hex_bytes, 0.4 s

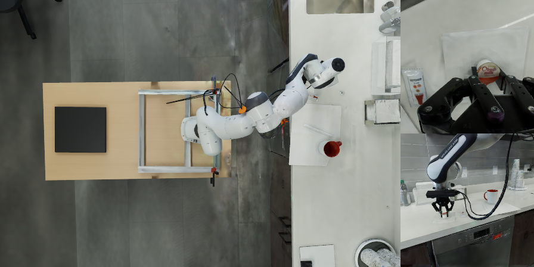R 650 1988 273, -1 100 0, 35 0 93, 32. Camera 2008, 0 100 -3, 100 0 0

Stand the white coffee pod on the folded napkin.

8007F67EC8057F37F0536
